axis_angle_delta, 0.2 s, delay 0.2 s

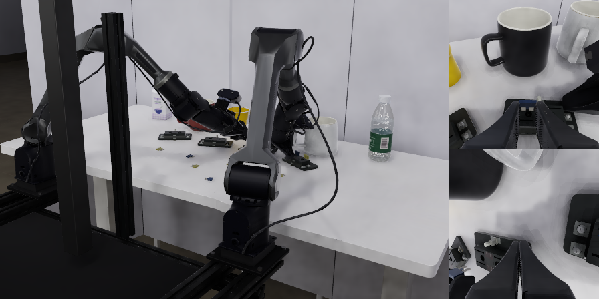R 429 -109 19, 39 47 -79, -31 -74 -59, 0. L 416 -36 54, 82 -27 -51, -31 -95 0, 16. Camera -826 -796 500, 79 53 -32, 56 -83 0

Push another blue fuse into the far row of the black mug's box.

right position: -0.1 -0.1 -0.4; rotation: -0.29 0.89 -0.35 0.6
left position: 0.6 -0.3 -0.3; rotation: -0.31 -0.89 -0.33 3.4; gripper: 0.0
